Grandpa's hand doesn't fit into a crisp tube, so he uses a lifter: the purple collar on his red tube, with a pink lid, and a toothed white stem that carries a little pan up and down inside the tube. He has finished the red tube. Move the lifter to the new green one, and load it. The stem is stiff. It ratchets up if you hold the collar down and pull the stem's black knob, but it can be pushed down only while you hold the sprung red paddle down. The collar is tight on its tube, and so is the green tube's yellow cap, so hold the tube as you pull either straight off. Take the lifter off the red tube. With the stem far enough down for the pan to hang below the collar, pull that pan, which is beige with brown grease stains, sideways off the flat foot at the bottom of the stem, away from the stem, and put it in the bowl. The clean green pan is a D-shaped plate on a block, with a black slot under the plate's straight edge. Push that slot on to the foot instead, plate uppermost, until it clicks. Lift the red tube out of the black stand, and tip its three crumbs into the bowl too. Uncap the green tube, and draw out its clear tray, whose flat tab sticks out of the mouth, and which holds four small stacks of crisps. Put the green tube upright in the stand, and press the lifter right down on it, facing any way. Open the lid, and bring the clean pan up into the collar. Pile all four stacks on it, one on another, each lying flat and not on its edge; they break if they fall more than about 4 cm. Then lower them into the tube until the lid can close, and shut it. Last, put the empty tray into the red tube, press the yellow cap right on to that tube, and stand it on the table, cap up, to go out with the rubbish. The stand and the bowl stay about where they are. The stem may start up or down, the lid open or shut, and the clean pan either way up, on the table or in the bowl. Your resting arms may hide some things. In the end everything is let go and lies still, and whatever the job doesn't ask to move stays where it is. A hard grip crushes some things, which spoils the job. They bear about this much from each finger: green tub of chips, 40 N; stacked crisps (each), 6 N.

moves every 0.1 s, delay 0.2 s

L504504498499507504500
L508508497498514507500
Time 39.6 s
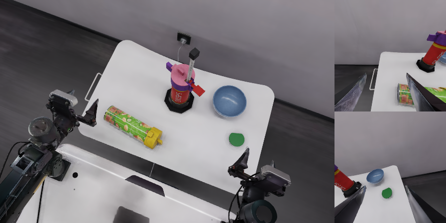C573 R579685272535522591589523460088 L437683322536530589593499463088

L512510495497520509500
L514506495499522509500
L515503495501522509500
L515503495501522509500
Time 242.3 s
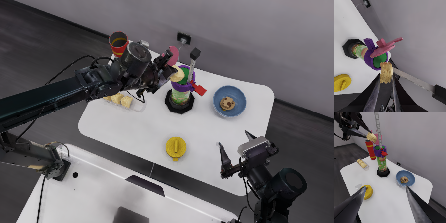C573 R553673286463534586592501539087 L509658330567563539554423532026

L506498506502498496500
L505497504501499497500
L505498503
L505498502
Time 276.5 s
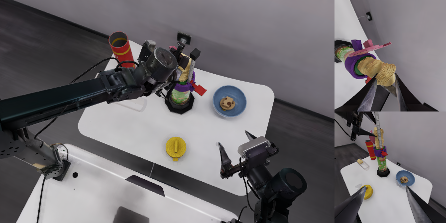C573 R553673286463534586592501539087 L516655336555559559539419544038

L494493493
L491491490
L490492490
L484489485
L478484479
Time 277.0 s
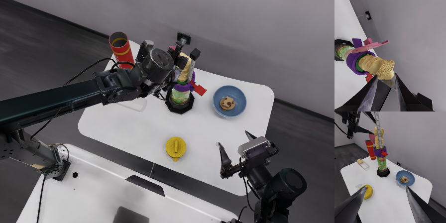C573 R553673286463534586592501539087 L515652334556558559539418543038

L470495482499503505500
L465510488498507509500
L468518491498509511500
L470520492498510511500
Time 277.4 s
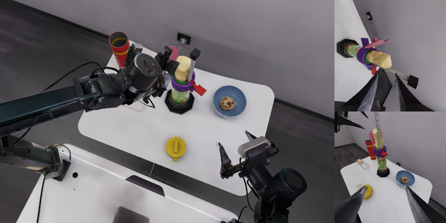C573 R553673286463534586592501539087 L507648327557559557541419542038

L469522493498512511500
L472522494498511510500
L473522495498512511500
L472524495498513512500
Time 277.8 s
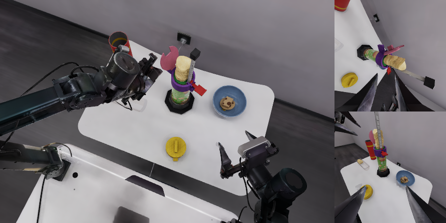C573 R553673286463534586592501539087 L495655326555568549556426538038

L475522496498511510500
L475523497497512511500
L472525498497513512500
L477522497497511510500
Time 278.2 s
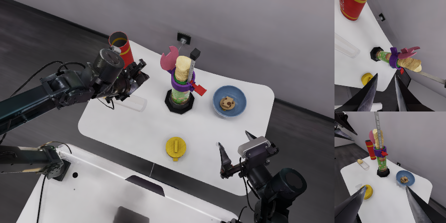C573 R553673286463534586592501539087 L486662325553575540569435531038

L477522497498512511500
L475525499497514512500
L479522498497511510500
L479524499497512510500
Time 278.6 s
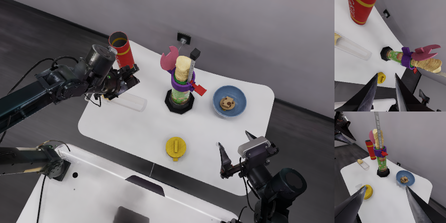C573 R553673286463534586592501539087 L477669326548582531580445522038

L476527500496514512500
L480523500497510510500
L481524499496511511500
L478527503496514512500
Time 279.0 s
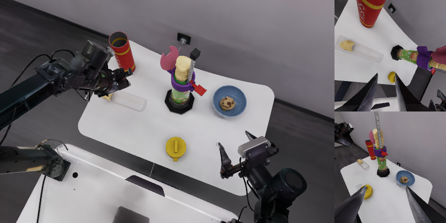C573 R553673286463534586592501539087 L469677328540589522589456512038

L481522502496510510500
L482521502497511510500
L480525504497513511500
L482521503497510510500
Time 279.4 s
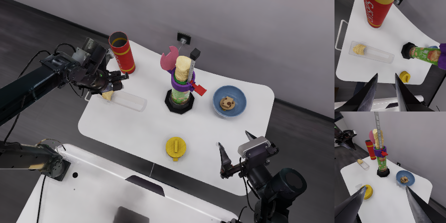C573 R553673286463534586592501539087 L463685330531594515595468501038

L482521504497511510500
L479525507496513512500
L482521504496510510500
L482520504497509510500
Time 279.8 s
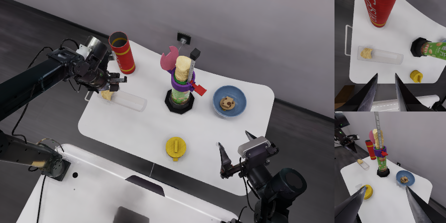C573 R553673286463534586592501539087 L457694333522597508597479488038

L483520506497509510500
L482521506497510511500
L488512502498506507500
L490510501498505506500
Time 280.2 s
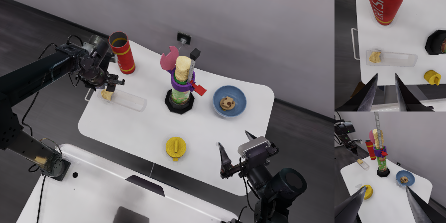C573 R553673286463534586592501539087 L452702336511599503597490477038

L490511502497505506500
L489512502497505506500
L490509500497504505500
L492507499498503505500
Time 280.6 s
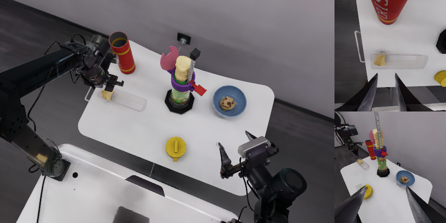C573 R553673286463534586592501539087 L449706338505600501595496470038

L492507499498502504500
L492507499498502504500
L492507500498503504500
L494506500498502504500
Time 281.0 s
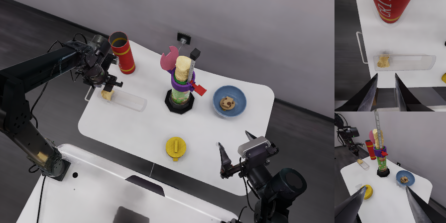C573 R553673286463534586592501539087 L447708339501600500594499466038

L495504499498501503500
L496502497
L496501496
L497501496
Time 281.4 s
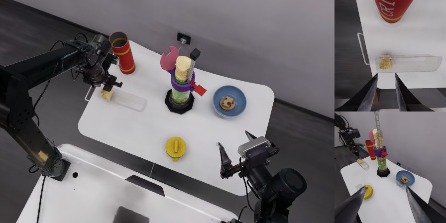C573 R553673286463534586592501539087 L446710340499600499593501464038

L497501496
L497501495
L496502495
L496502495
L496502495
L496502495
L496502495
L497501496
L498501497
L499501498
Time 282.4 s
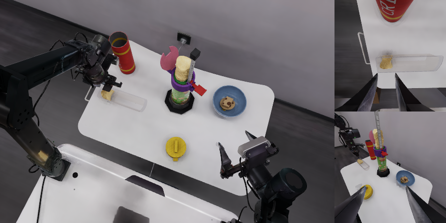C573 R553673286463534586592501539087 L445710340498600499593501464038

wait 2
L500511499
L500522499
L500523501
L501518503
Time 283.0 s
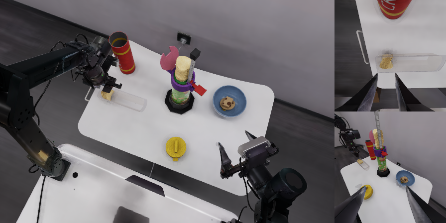C573 R553673286463534586592501539087 L445713339497600497593502464038

L501514503
L501513502
L501513502
L501514502
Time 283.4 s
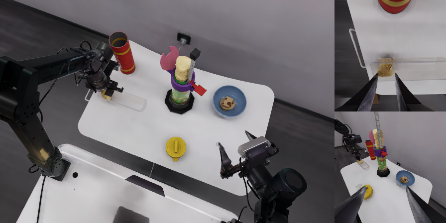C573 R553673286463534586592501539087 L445720339497600497593502464038

L501509501
L501503501
L501500502501499500495
L500500501501499500495
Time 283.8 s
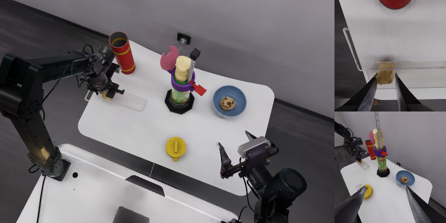C573 R553673286463534586592501539087 L445724339497600497593502464038

L500500501501499500495
L501500501500499500495
L501499501500500500495
L501499500500500499495
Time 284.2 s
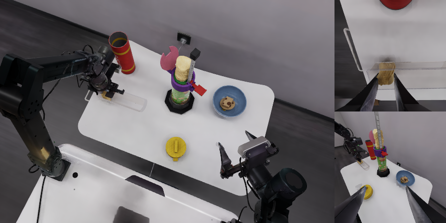C573 R553673286463534586592501539087 L445724339497600498593502464031

hold
hold
hold
hold
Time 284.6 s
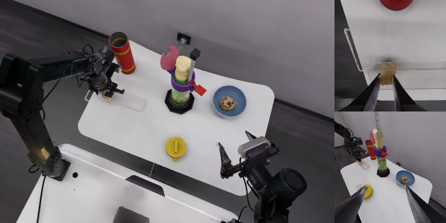C573 R553673286463534586592501539087 L445724339497600498593502464026

L501487500
L501474500
L501463499501498499500
L501461497500497498500
L505460492499491494500
L509461488499486491500
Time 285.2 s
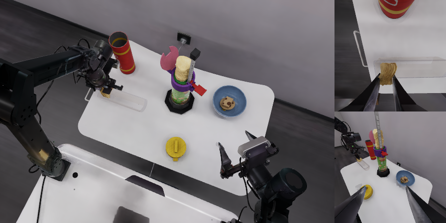C573 R553673286463534586592501539087 L445714340498600499594502465026

L514460486500483489500
L518459486500483488500
L523458487501483487500
L526458487501483487500
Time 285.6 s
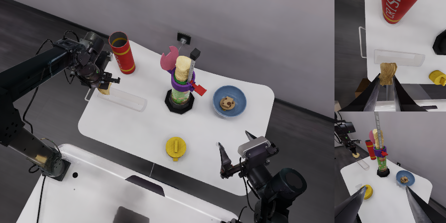C573 R553673286463534586592501539087 L448699336509600501598491481026

L529458488501483487500
L531458489501482487500
L534459490502482487500
L535459491502482486500
